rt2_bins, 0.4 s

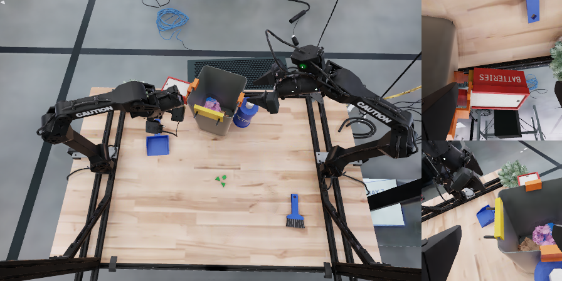R 144 -107 367, 15 86 -48, 91 -31 -26, 79. L 149 196 238, 47 -8 -88, 18 98 0, 79. Camera -312 22 1031, 40 0 -92, 2 -100 0

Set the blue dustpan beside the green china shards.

0 128 128 128 128 128 128 1 124 162 116 130 144 144 0
